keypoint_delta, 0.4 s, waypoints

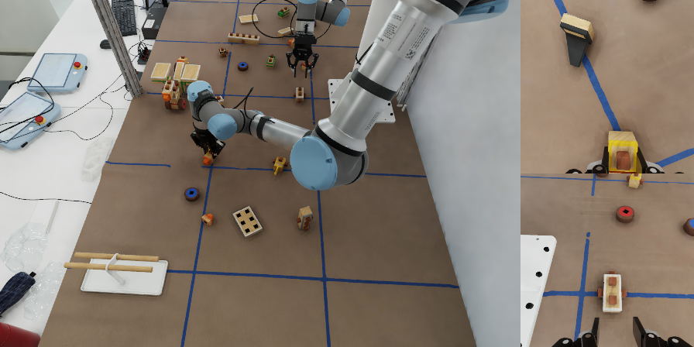R 173 929 1176, -4 88 -47, -100 -3 3, 45. L -189 978 779, 0 100 0, 88 0 -47, 31. Camera 1007, 0 82 58, 100 0 0

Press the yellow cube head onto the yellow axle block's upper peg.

R488499507520500500479499502 L500493500473500514528500484
